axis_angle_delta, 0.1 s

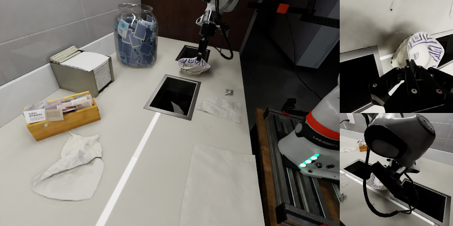R 476 -345 61, 3 47 -88, 5 88 47, 9. Camera 368 510 402, 19 -73 -66, -94 -34 10

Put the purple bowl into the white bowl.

position: 0.0 0.1 0.1; rotation: 0.52 -0.54 -0.66 0.4; gripper: 0.8
